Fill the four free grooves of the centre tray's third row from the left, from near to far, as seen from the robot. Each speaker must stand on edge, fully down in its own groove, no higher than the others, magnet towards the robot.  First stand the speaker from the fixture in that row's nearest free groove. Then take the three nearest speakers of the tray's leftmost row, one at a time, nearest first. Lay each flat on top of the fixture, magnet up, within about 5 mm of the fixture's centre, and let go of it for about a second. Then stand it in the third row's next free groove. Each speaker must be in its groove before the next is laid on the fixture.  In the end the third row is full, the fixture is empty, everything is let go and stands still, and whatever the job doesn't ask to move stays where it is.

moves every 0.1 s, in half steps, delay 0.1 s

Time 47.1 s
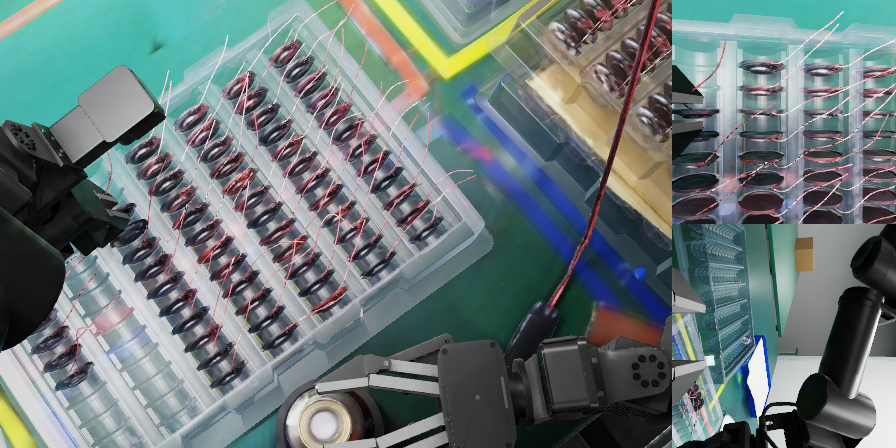C575 R502681261401504488488500599036e628643245 L453716308521597516560500420013e444625223

L493468470
L488462449
L486470455
L487482450
L488488439
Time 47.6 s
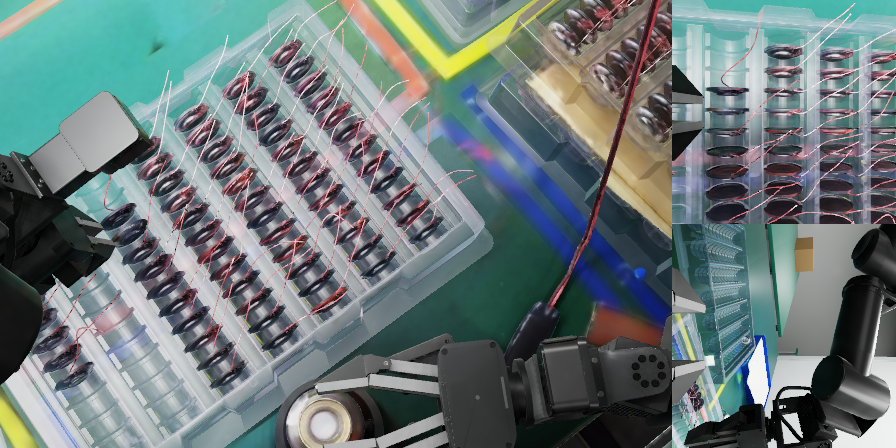C575 R502681261401504488488500599036e628643245 L451710299520597516560500420013e437623214

L485492434
L485496434
L486498435
L485502436
L493502460
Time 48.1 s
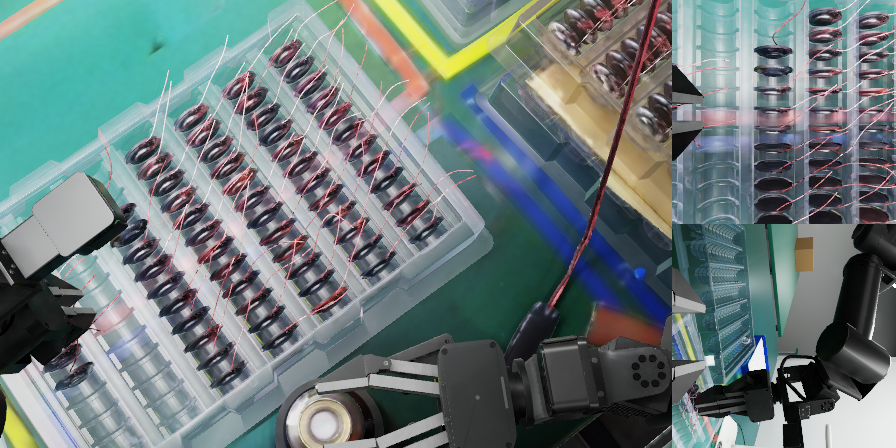C575 R502681261401504488488500599036e628643245 L448709284520597516560500420013e430621200

L494506468
L496510472
L493512472
L497510478
L499506482
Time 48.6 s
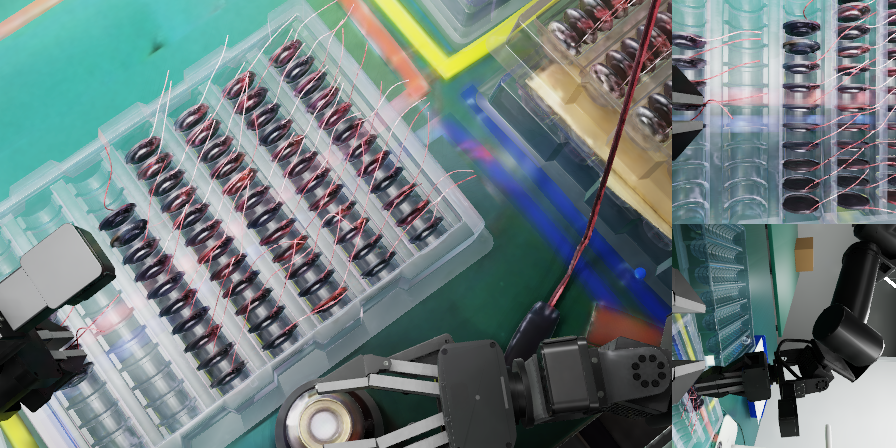C575 R502681261401504488488500599036e628643245 L446711276520597516560500420013e429621193

L499506484
L498506486
L498506486
L499506484
L501504488
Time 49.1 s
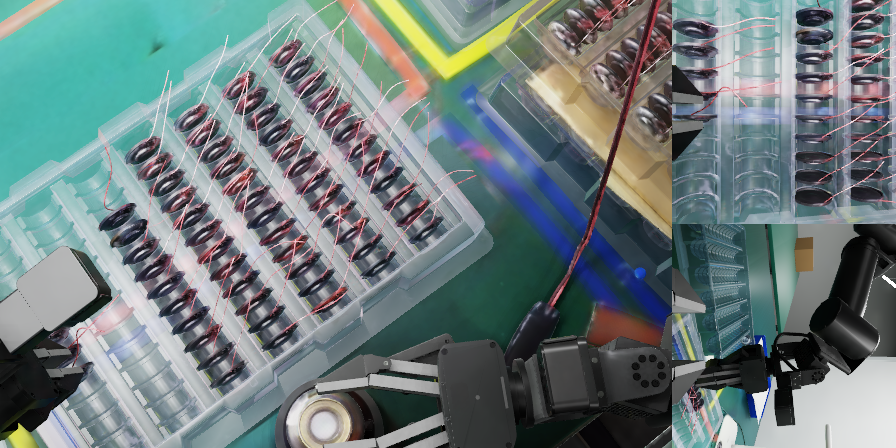C575 R502681261401504488488500599036e628643245 L446713273520597516560500420013e428621190

L502502494
hold
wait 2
L501510498
L501522498
L500522497
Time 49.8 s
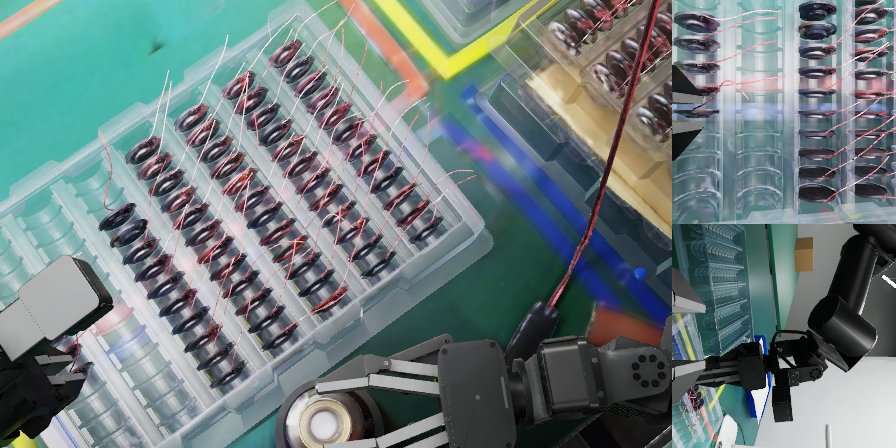C575 R502681261401504488488500599036e628643245 L446714272521597516560500420013e428621189

L498514499
L497506500
hold
L500502500500500500487
L499502502500500500487
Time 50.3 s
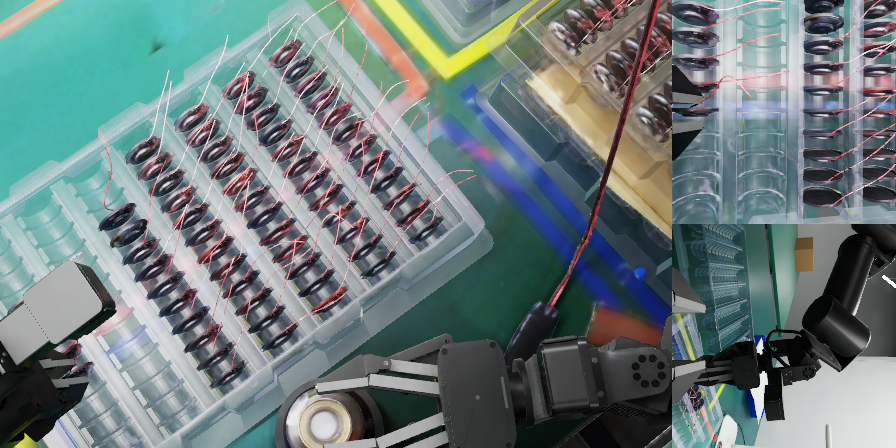C575 R502681261401504488488500599036e628643245 L446717271521597516560500420010e429622189

L499500502500500500494
hold
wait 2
L500488500
L500476500
L503460500
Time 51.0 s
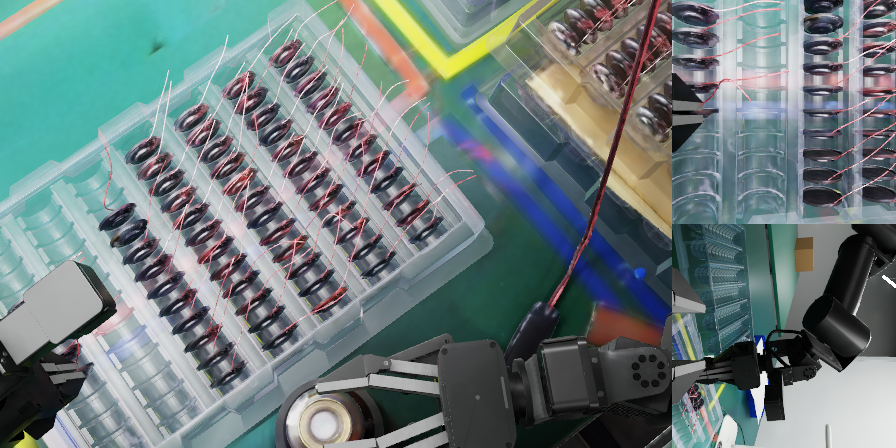C575 R502681261401504488488500599036e628643245 L446716271521597516560500420003e429622189

L506452499
L515450496492494487498
L521452496485488474498
L522456497484486471498
L524462495484484471498
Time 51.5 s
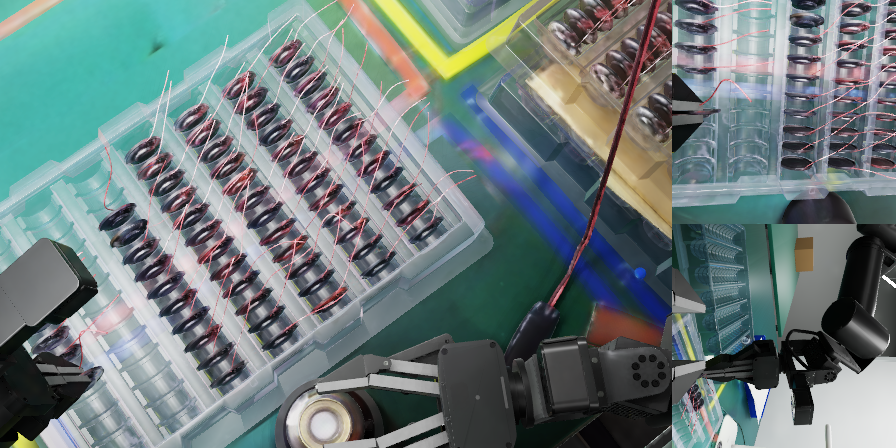C575 R502681261401504488488500599036e628643245 L451705269532594509563486423003e427619189

L529466494481484468498
L532470494481486468498
L534474495483486470498
L536476492483484470498
L537480490481484468498
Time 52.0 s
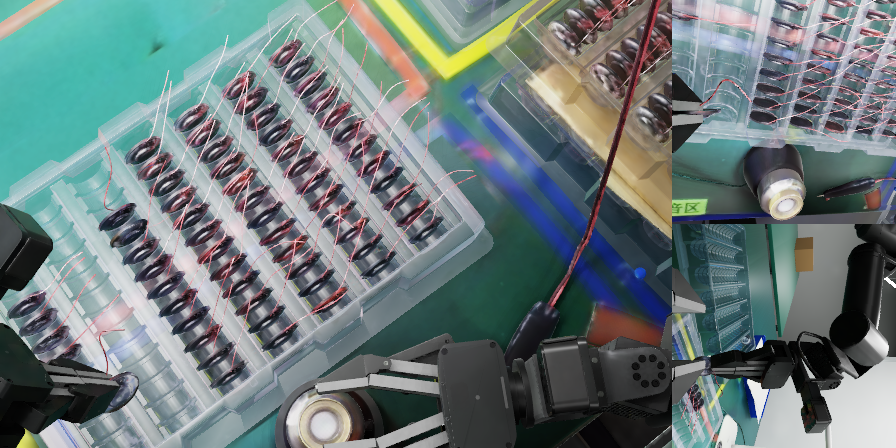C575 R502681261401504488488500599036e628643245 L459698267557582500564456437003e428619192

L538482489480486467498
L540484490481486468498
L542484491481484468498e516526505
L542486491480484467498e519528504
L544488491481484466498
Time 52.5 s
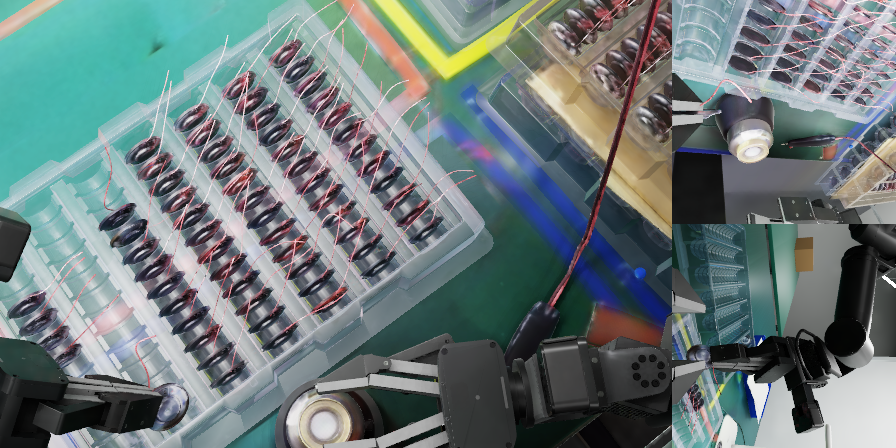C575 R502681261401504488488500599036e628643245 L470693264578562496554429455003e430623194

L544488491481486466498
L544488491481486468498
L543490492481484468498
L543490492480484467498
L543492492480486467498
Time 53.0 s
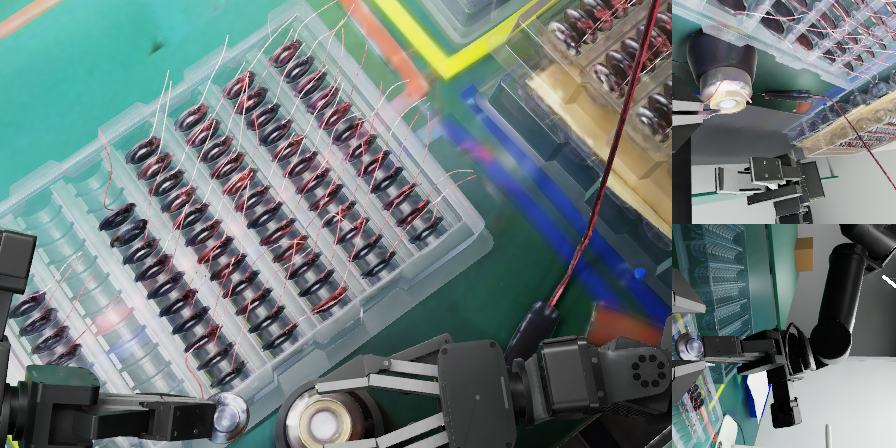C575 R502681261401504488488500599036e628643245 L481690261593536499535410475003e435629195

L546492495481486466498
L545494496481484466498
L541496496483486470498
L527498498487490480498
L522498501492494487498
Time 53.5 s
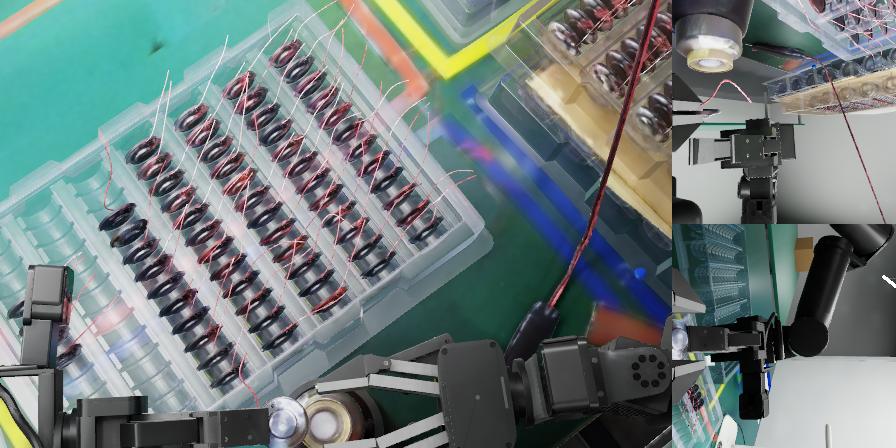C575 R502681261401504488488500599036e628643245 L491689260599511507511401493003e441636195

L520496503494496491498
L520496500496496492498
L516498502498496493498
L514498501498498493498
L516496502496498492498
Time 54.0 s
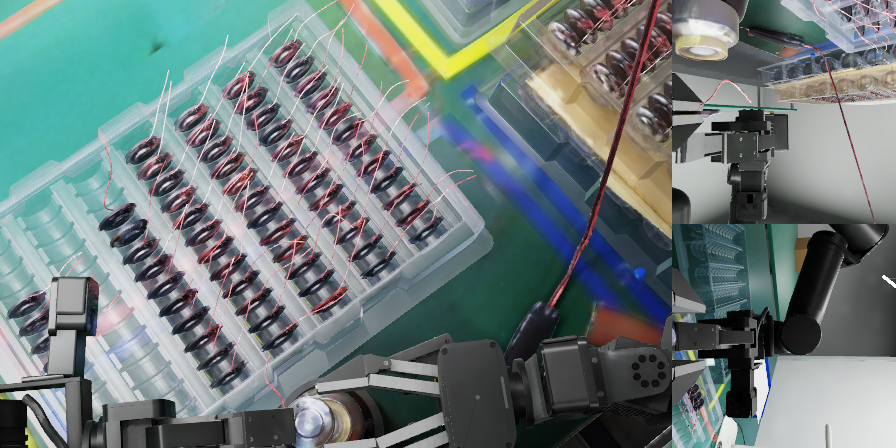C575 R502681261401504488488500599036e628643245 L496689260599504510504400498003e443638194

L513496502495496494498
L512498501496498495498
L504498501
hold
hold
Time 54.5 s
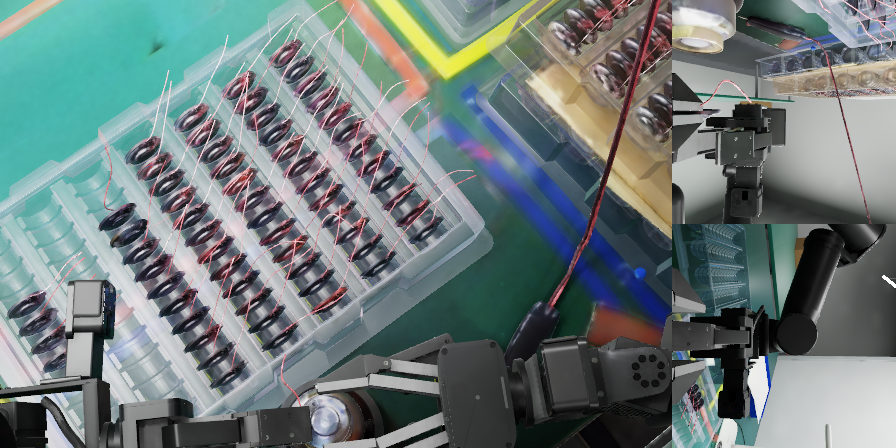C575 R502681261401504488488500599036e628643245 L499688261599500512500400500003e445640195

hold
R498506499
R498512499
R497514498
R494510498
R494506498
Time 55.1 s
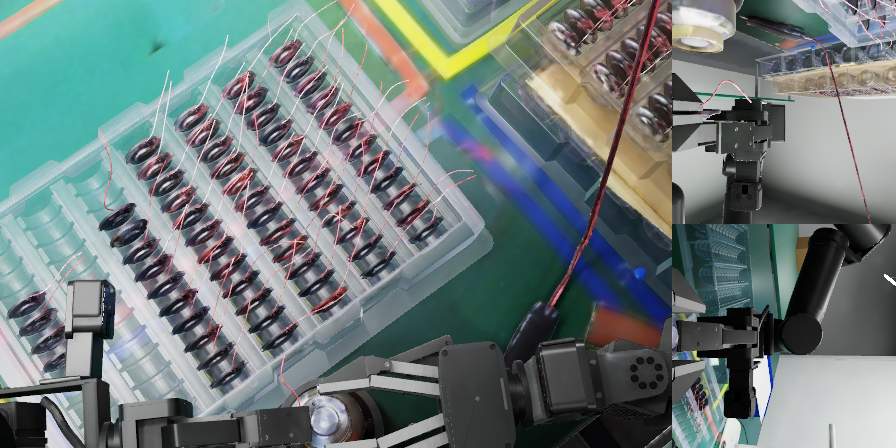C575 R502683261401504489489500599036e628644245 L499688261599500512500400500003e445640195

R497506498
R497508498
R497506498
R496500499
R497500500502498501463
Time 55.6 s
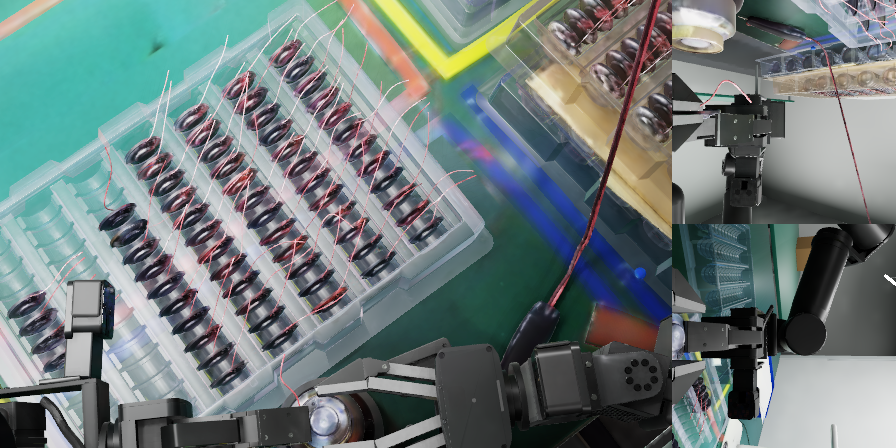C575 R502685261401504489489500599036e626645245 L499688261599500512500400500003e445640195

R499500502502498501463
R499502502500500500475
R499502502500500500479
R500502500500500500479
R500502500500500500479
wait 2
L500500500500500500514
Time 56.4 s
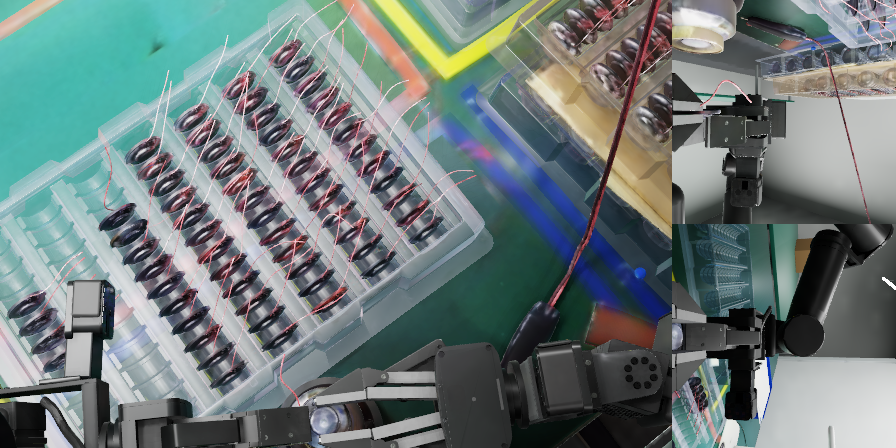C575 R502685261401503488488500599021e626645246 L499688261599500511500400501003e445640195

L500500500500500500514
L500500500500500500511
R497496500
R497496500
hold
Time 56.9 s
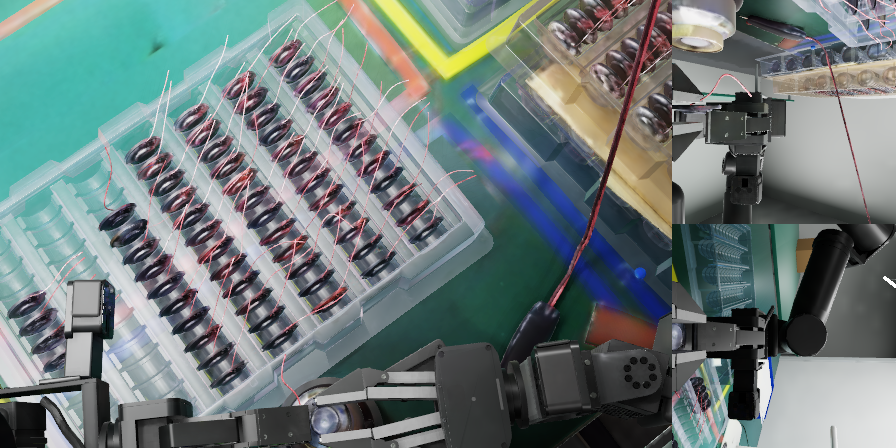C575 R502685261401504488488500599021e626645246 L499688261599500512500400501015e445639195

hold
L486500499
L472500497
R498510499 L472502497
R500520497 L480504497
R501534496 L490502500
R502538497 L496502499
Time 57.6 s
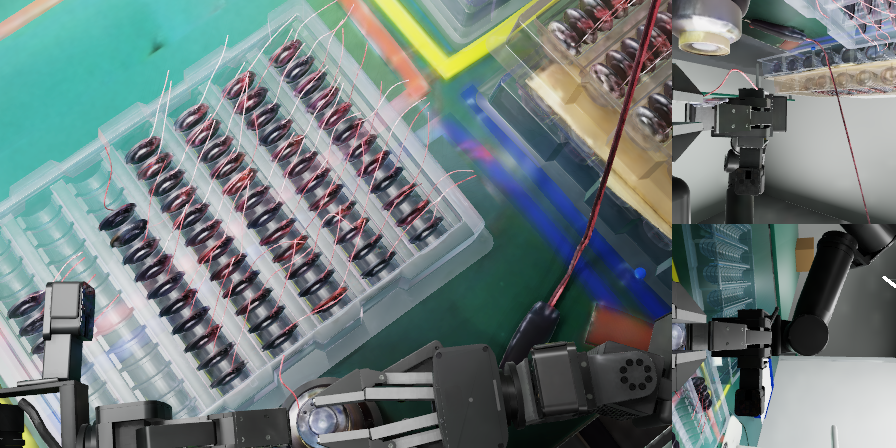C575 R502687261401503488488500599021e624646245 L494688260599500511499400500015e443638195

R501528498
R500524497
R500522497
R501524498
R500518500
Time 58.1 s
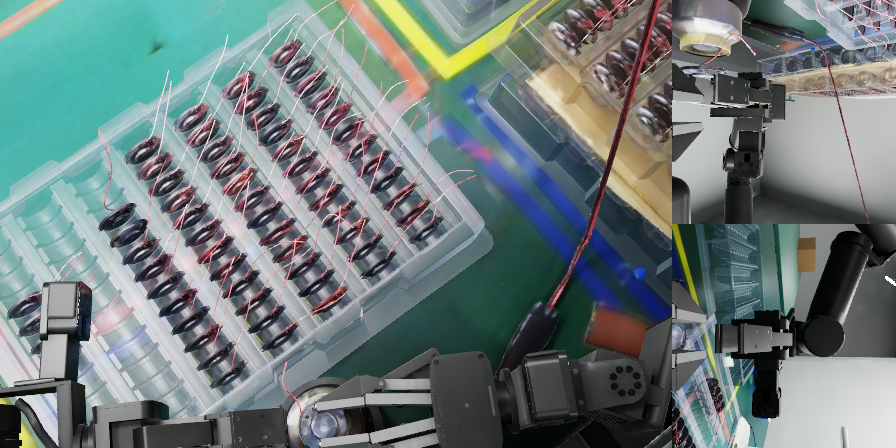C575 R502694261401503488488500599021e621648246 L494688260599500511500400500015e443638195

R498514499
R500512497
R501514498
R501512498
R501508498
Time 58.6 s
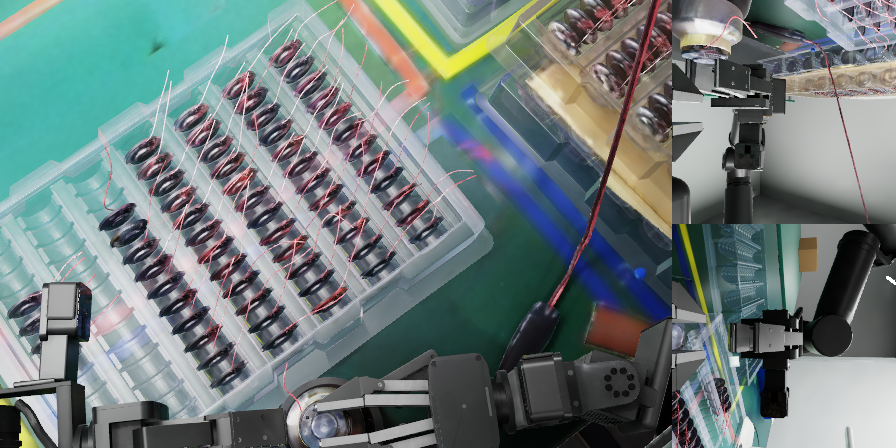C575 R502697261401503488488500599021e618649246 L494688260599500511500400500015e443638195

R500504497
hold
R501502498500500500525
R501502498500500500525
R501504498500500500522
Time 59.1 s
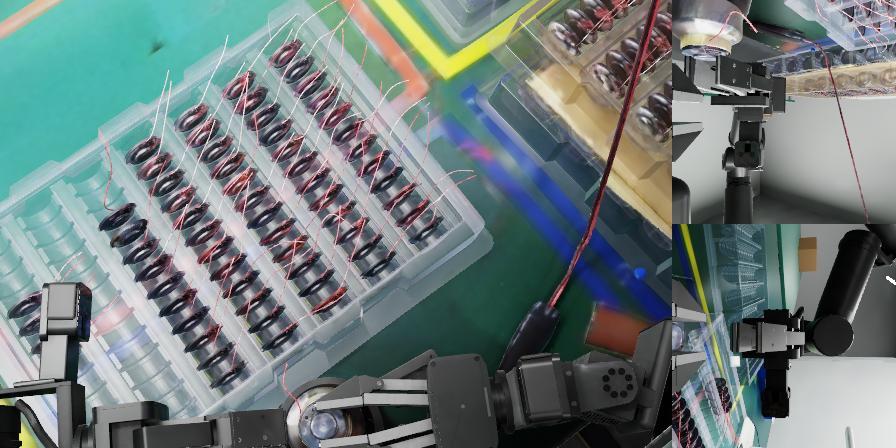C575 R502698261401503488488500599031e618650246 L494688260599500511500400501015e443638195

R501502498500500500506
hold
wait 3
R500498500
R499498502
hold
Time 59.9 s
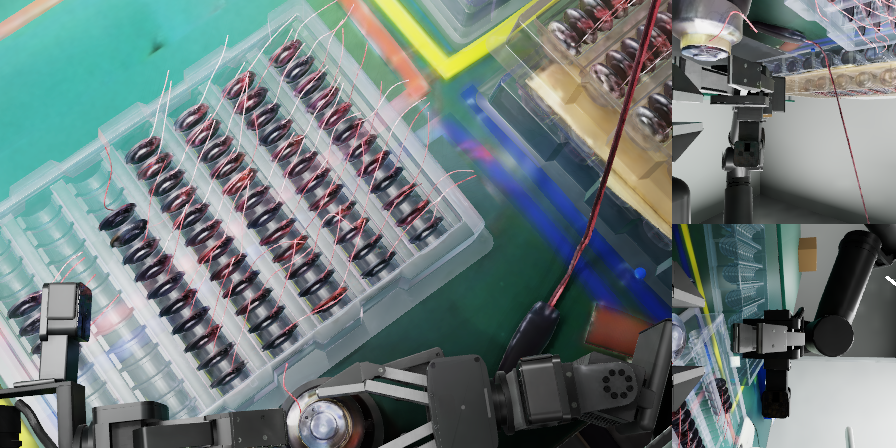C575 R502698261401503488488500599045e618650246 L494688260599500511500400501015e443638195

hold
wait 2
R502500501500500500487
R502500501500500500487
R502502501500500500491
R500504500
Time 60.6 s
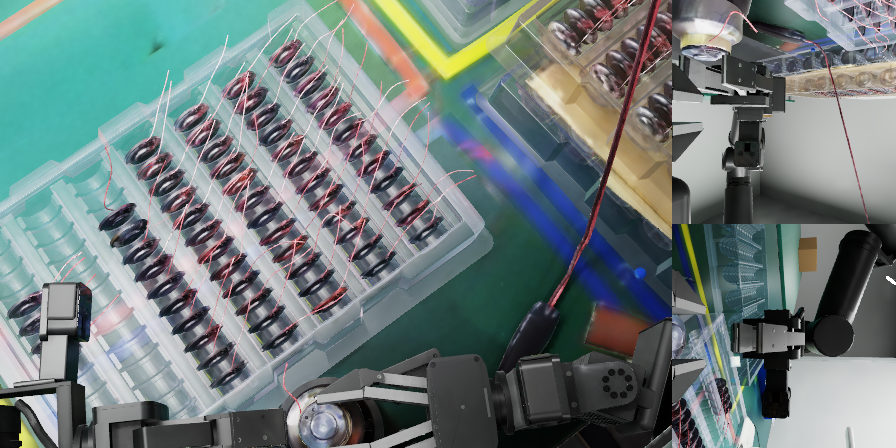C575 R502698261401503488488500599034e618650246 L494688260599500511500400501015e443638195

hold
hold
R499500502500500500467
R499500502500500500467
R498502499498500499478
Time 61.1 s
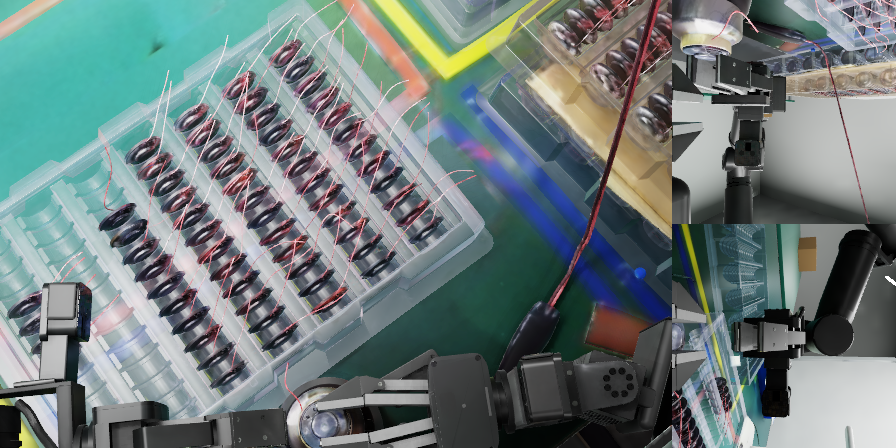C575 R502698261401503488488500599021e618650246 L494688260599500511500400501015e443638195

R498502499498500499479
R498502499501500498479
R500490500
R501480498
R501464498
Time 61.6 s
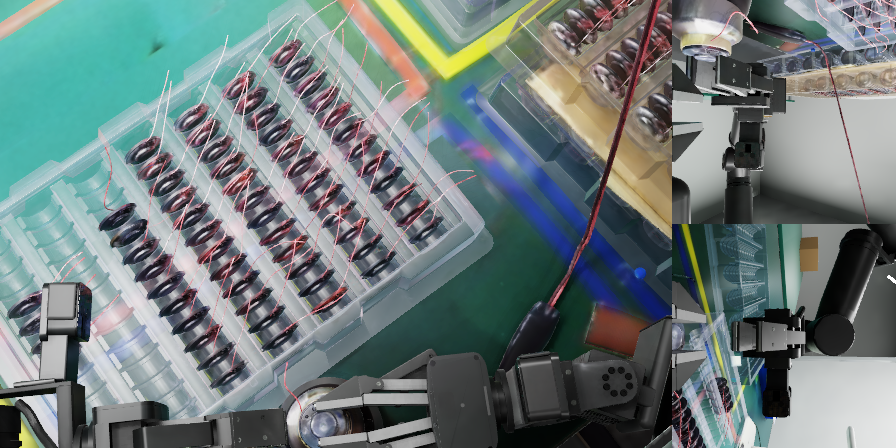C575 R501697261401504488488500599021e619649246 L494688260599500511500400501015e443638195

R504462501
R503464502
R503472502
R502480501
R503484502
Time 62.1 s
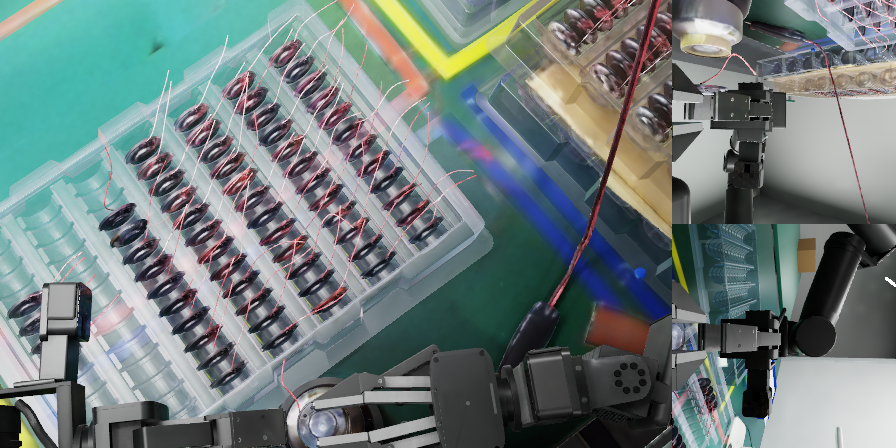C575 R501689261401504488488499599021e623646245 L494688260599500511500400501015e443638195

R503484502
R503486502
R502486501
R502486501
R503486502
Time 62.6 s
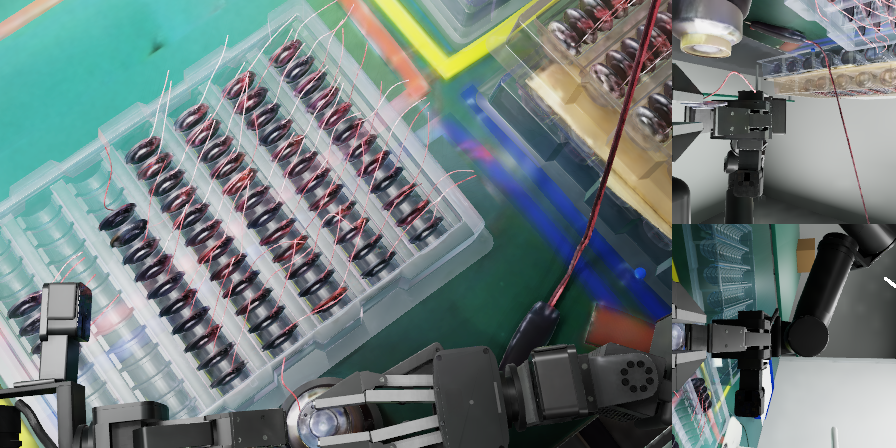C575 R502686261401504488488499599021e625645245 L494688260599500511500400501015e443638195

R503490502
R500496503
hold
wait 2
L507500500
L514500501
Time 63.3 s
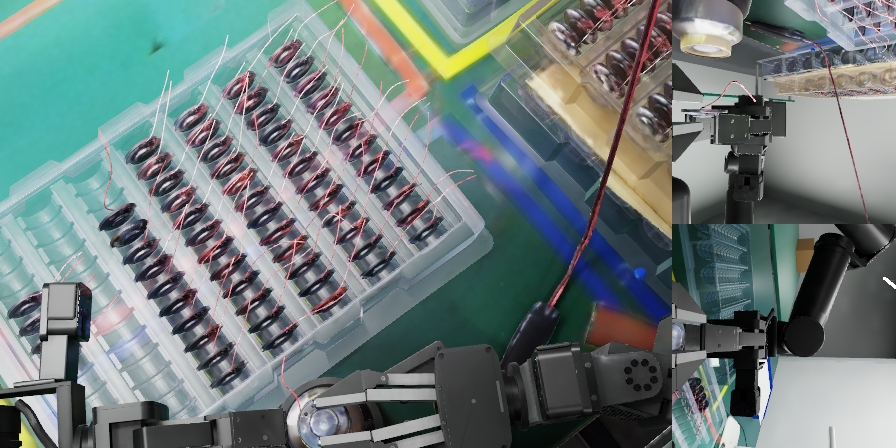C575 R502684261401504488488499599021e626645245 L494688260599500511500400501015e443638195

L516500502
L518498503
L513498502
L512498504
L512498504
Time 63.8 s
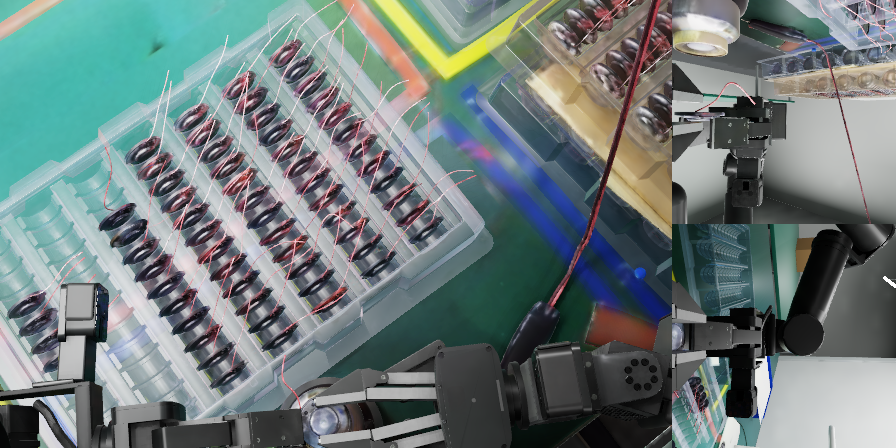C575 R502684261401504488488499599021e626645245 L498689260599500511500400501015e444639195

L509498502
L504498501
L499498502502498501485
L499496502502498501485
L497496500501500498492
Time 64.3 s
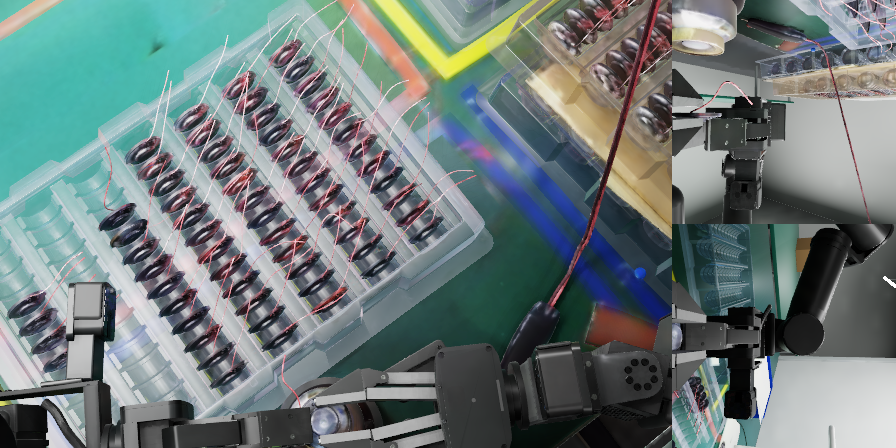C575 R502685261401504488488500599021e626645245 L499689260599500512500400500006e445640194

hold
hold
hold
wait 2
R503500500500500500516
R503500500500500500516
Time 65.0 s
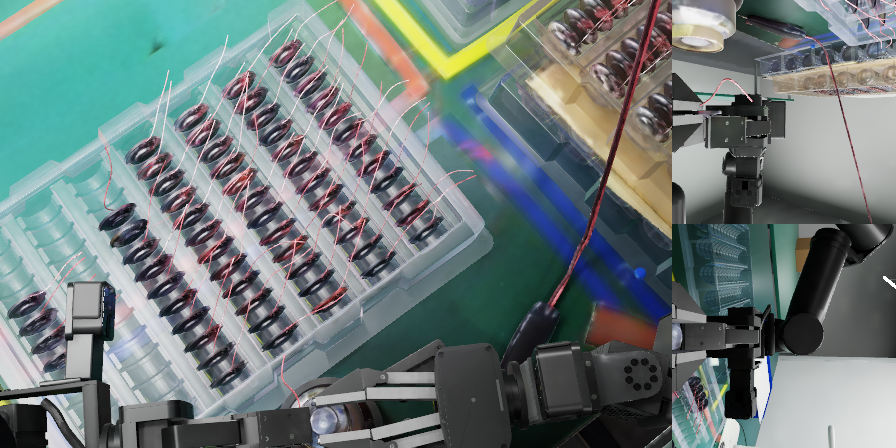C575 R502684261401503488488499599022e626645245 L499688260599499512499400500003e445640194

R500500500498500499514
hold
hold
hold
hold
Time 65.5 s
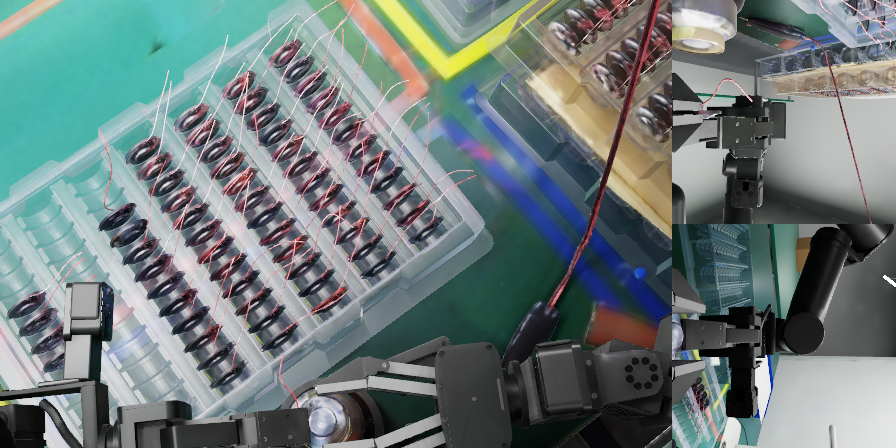C575 R502684261401504488488500599036e627644245 L498688260599500512500400500004e445639194

R501490498 L490500500
R501482498 L477500500500500503498
R502482501 L458502509510506517498
R500486503 L446500519517512528498
R499494502 L444494531520516533498
L446496535522516534498
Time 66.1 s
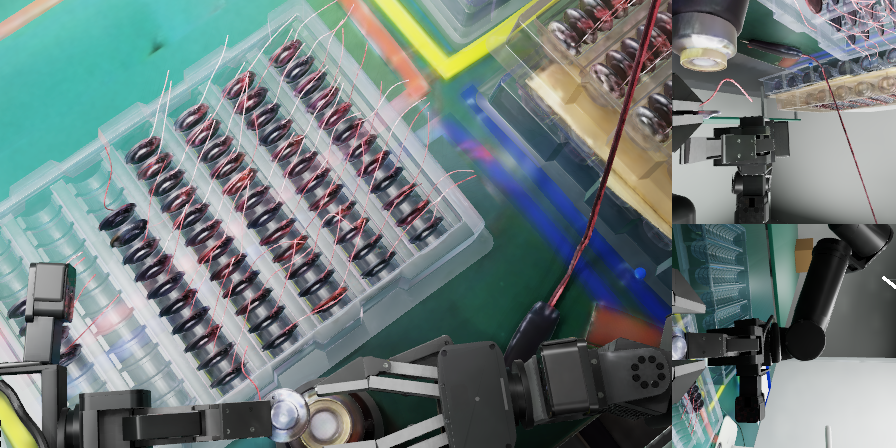C575 R502681261401504488488500599036e628643245 L490689262599512507513401493004e441635197

L449496542522516534498
L452496544520514533498
L457494548522516531498
L458498549520516533498
L460498550520516533498
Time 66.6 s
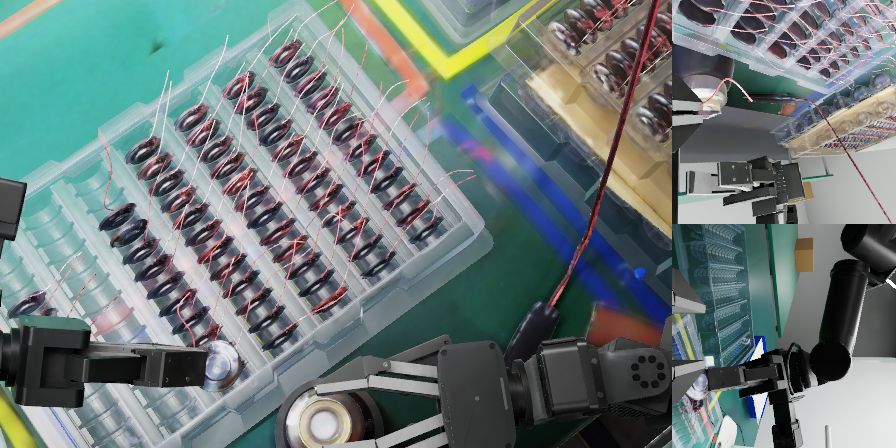C575 R502681261401504488488500599036e628643245 L477689272591541499539412472004e436628205

L459500552520516533498
L462502551520516533498
L463502552520514533498
L465504554520514533498
L465506554520516533498
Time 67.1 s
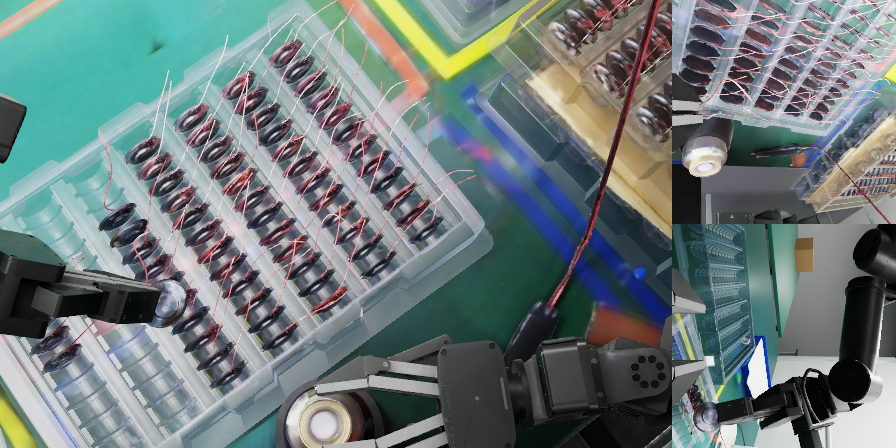C575 R502681261401504488488500599036e628643245 L467690285575566497557434452004e435621213

L466508555519516532498
L466508555519516532498
L468512553520516533498
L469516552520516533498
L473522550519514532498
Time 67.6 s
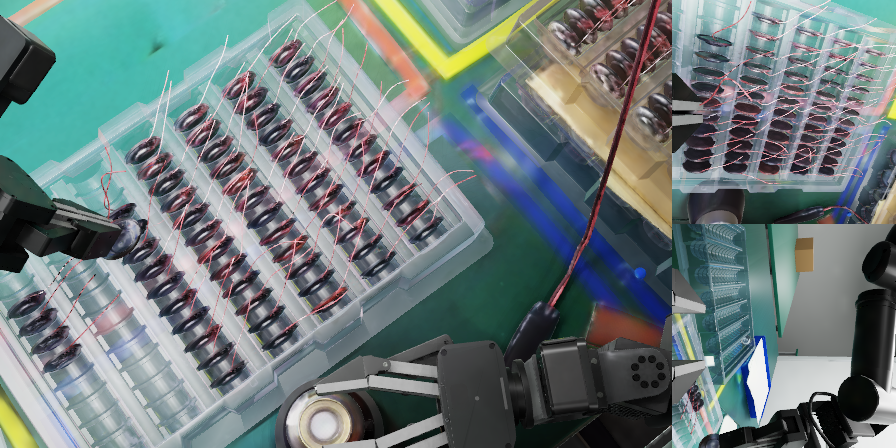C575 R502681261401504488488500599036e628643245 L457693299552585502565462434003e437618220

L473526550519514532498
L478534543519516532498
L482536537516514529498
L492528521508510519498
L498528509506506509498e515518504
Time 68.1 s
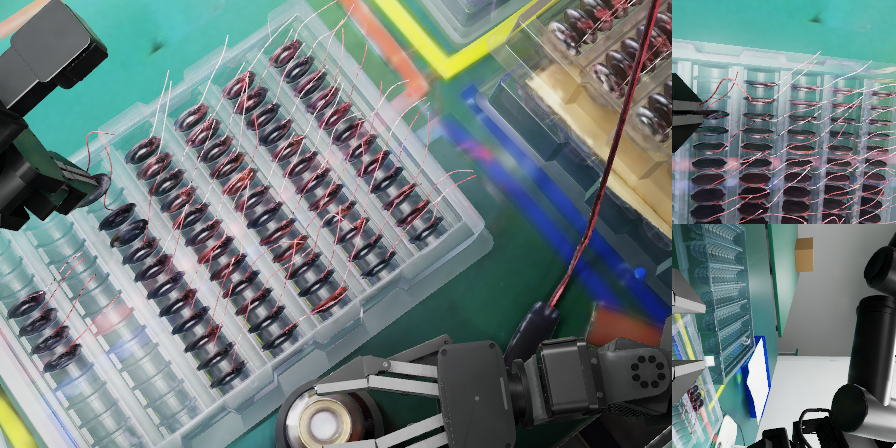C575 R502681261401504488488500599036e628643245 L450700310528595512563491422003e440618225

L499532504505504506498e514520501
L503532502502502504498
L503524502
L502520501500502503498
L500518500502502504498
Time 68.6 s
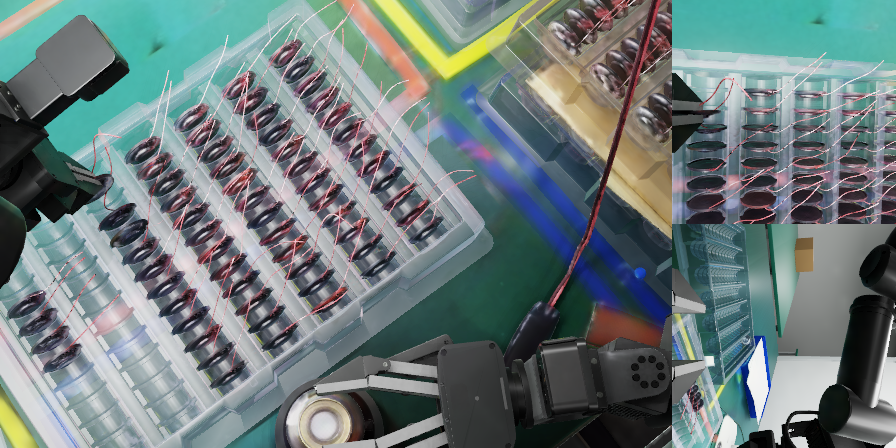C575 R502681261401504488488500599036e628643245 L450706312523596514561497421003e443621226

L502516501
L502516501502502501498
L502516501
L501516498500502503498
L503510500
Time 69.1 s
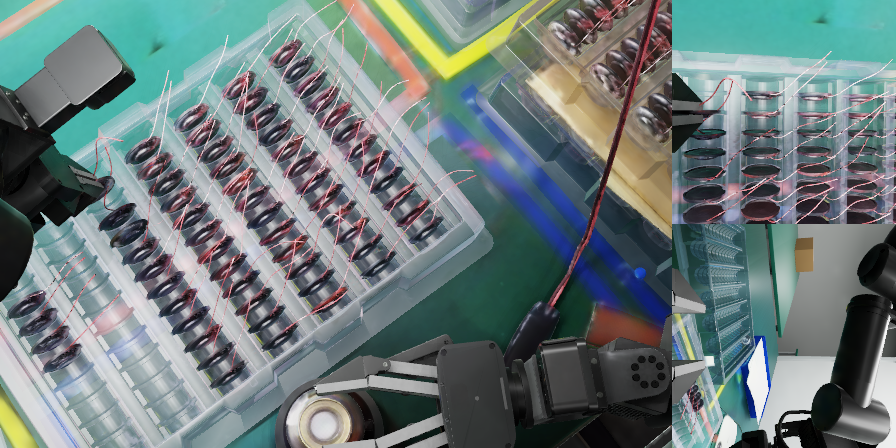C575 R502681261401504488488500599036e628643245 L449709312522596516560499420003e444622226

L503504500
hold
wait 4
L503508500
L504514501
L506516499
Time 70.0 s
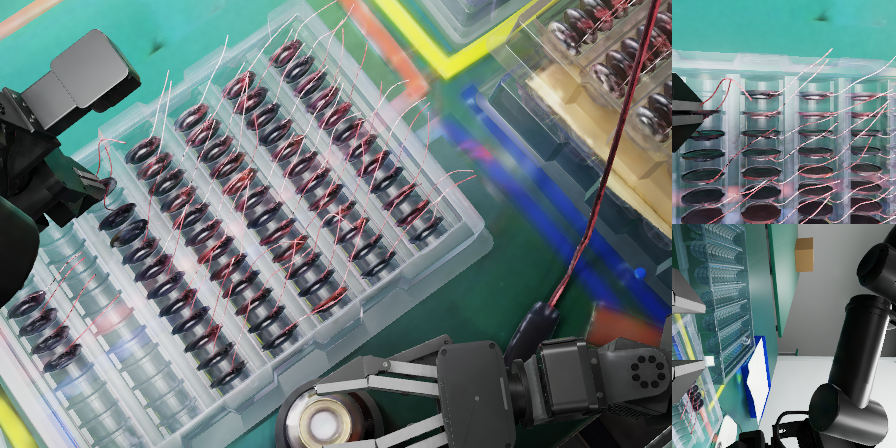C575 R502681261401504488488500599036e628643245 L449711312521597516560500420003e445622227

L504514498
L501512498
L500512500
L500512500
L501512498
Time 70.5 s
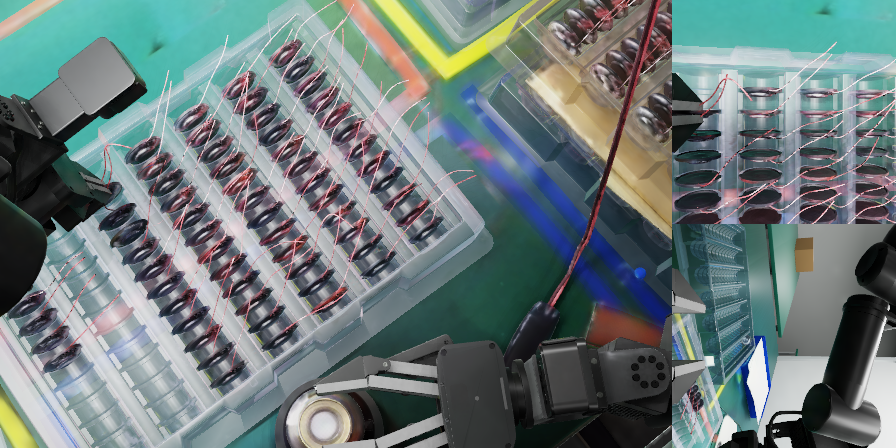C575 R502681261401504488488500599036e628643245 L450714312521597516560500420003e447623227

L501512498
L501512498
L500512500
L500508500
L501504498
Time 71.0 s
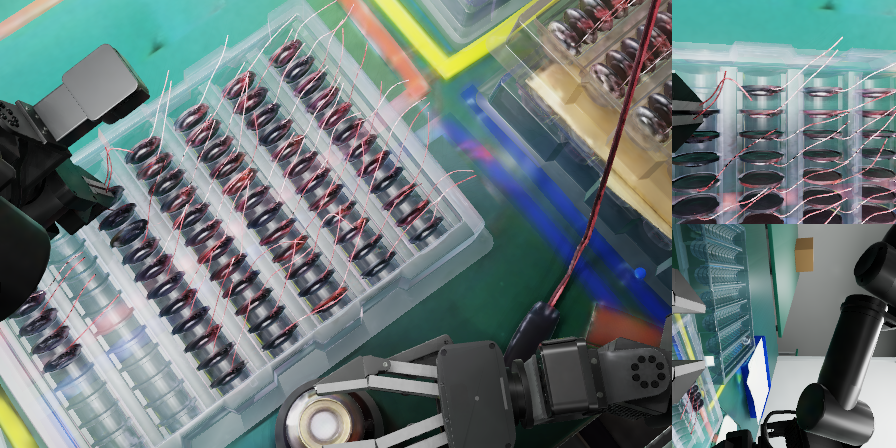C575 R502681261401504488488500599036e628643245 L450716312521597515560500420003e448624228

hold
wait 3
L500502500500500500514
L500500500500500500512
L500500500500500500509
hold
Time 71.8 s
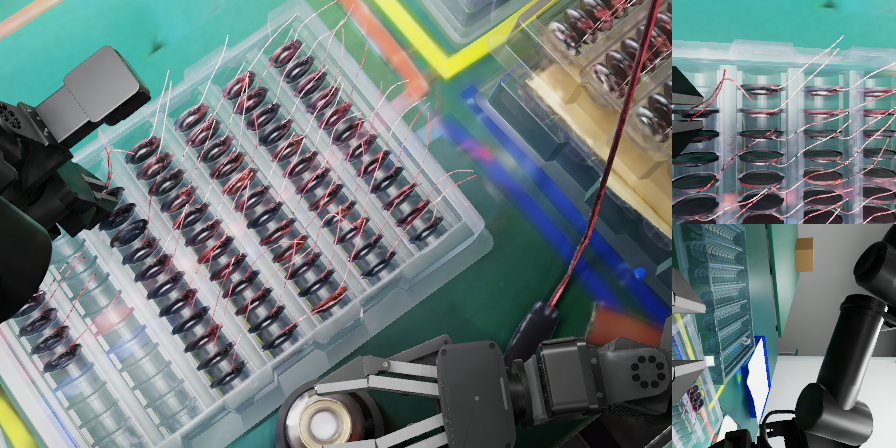C575 R502681261401504488488500599036e628643245 L450717312521597516560500420013e448624228

hold
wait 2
L500490497
L498478493
L492464467
L486456442
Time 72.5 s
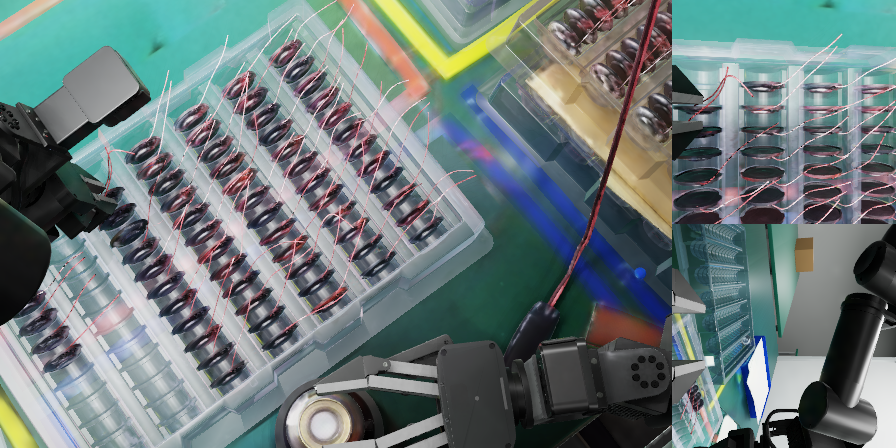C575 R502681261401504488488500599036e628643245 L450714310521597515559500420013e446624225

L481468428
L484484425
L488492433
L486496435
L486500435
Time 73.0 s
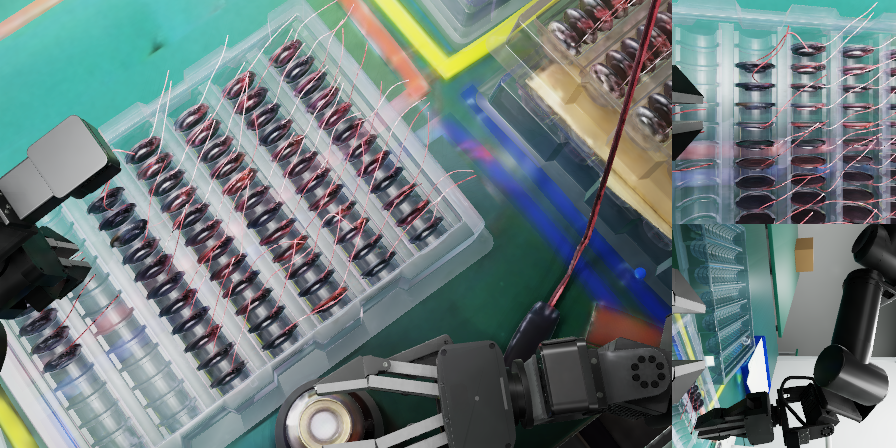C575 R502681261401504488488500599036e628643245 L447709294521597515559500419013e434622209

L487502438
L492502461
L493506472
L496510475
L496512472
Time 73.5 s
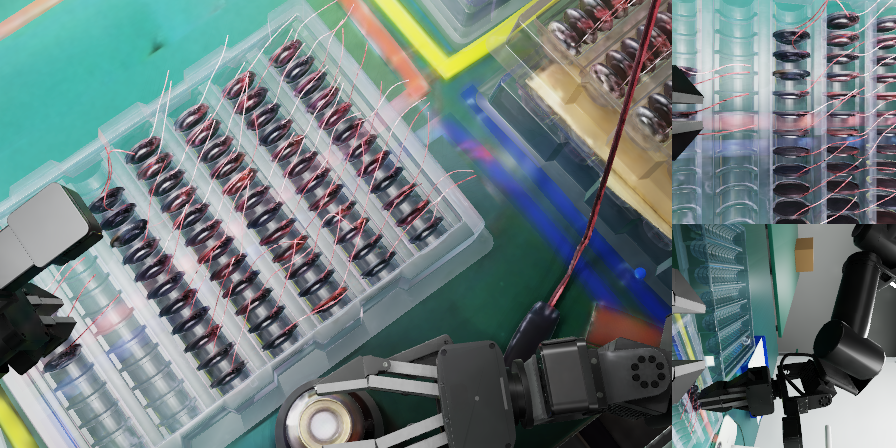C575 R502681261401504488488500599036e628643245 L444710283521597515559500420013e430621198

L497510478
L498508483
L498506486
L500506487
L500506487
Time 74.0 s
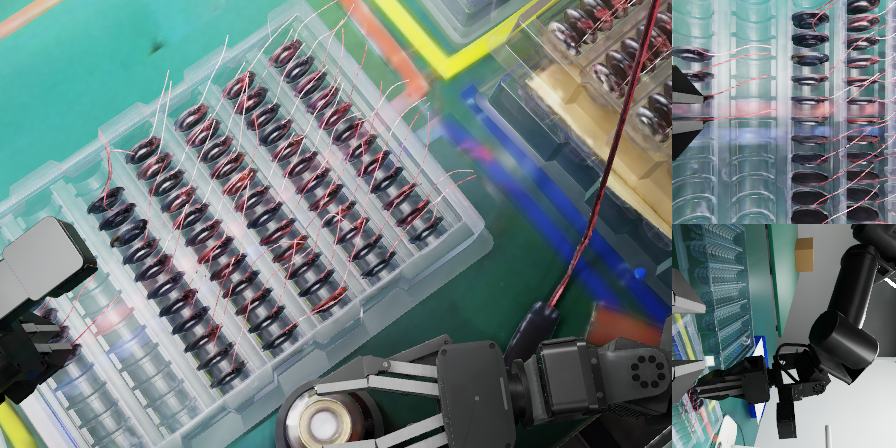C575 R502681261401504488488500599036e628643245 L443712278521597515560500420013e429621194

L500506487
L500504490
L501500496
hold
hold
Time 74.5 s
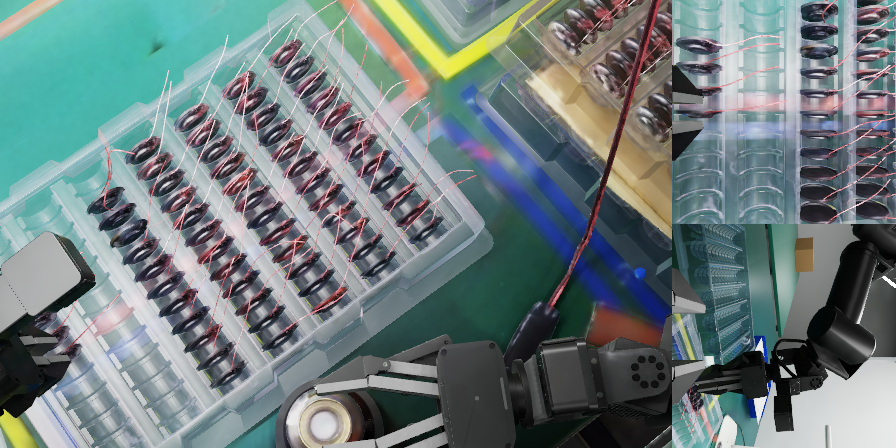C575 R502681261401504488488500599036e628643245 L443713276521597515560500420013e429622192

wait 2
L500510500
L500522500
L500522497
L501516498
L500508500
L500504500
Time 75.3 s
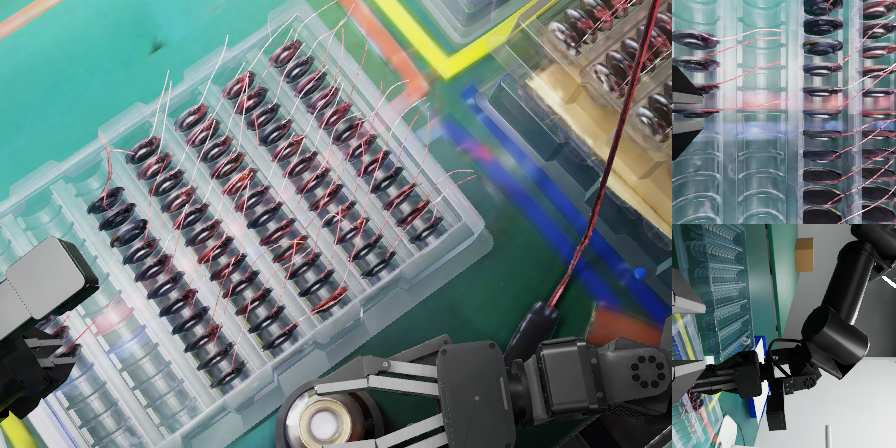C575 R502681261401504488488500599036e628643245 L443716276521596516560500420013e430623193

L500502500500500500487
L500502500500500500487
L500502500500500500493
hold
hold
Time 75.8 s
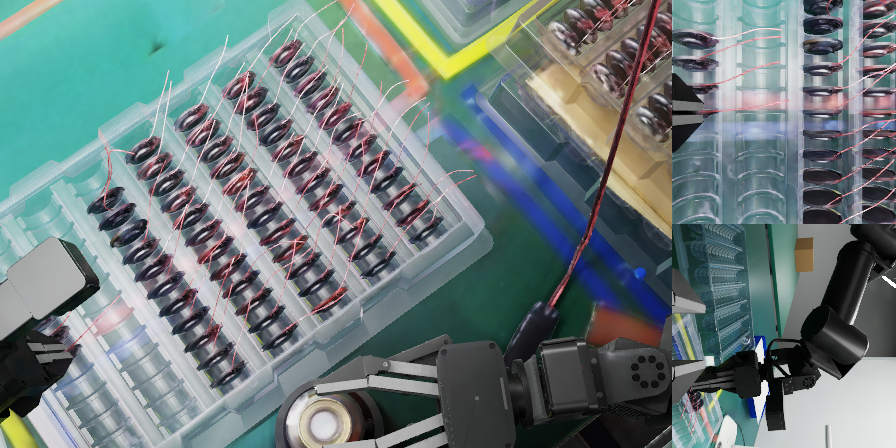C575 R502681261401504488488500599036e628643245 L443717276521596516560500420003e430623193

hold
L500490500
L500478500
L503460500
L507450498
L518448493492494487498
L524450491486488475498
